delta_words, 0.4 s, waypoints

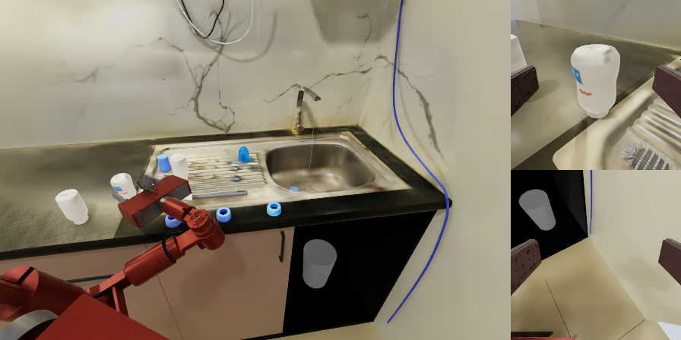R 475 642 141, 31 67 67, 92 -2 -40, 94. L -366 436 564, -79 14 60, 60 -1 80, 93. Base. Head 23 34. Camera 529, -1 56 83, 100 1 0

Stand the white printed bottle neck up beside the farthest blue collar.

R right 0 L left 6 down 3 away 6 tipaway 0 close 15 B500500500
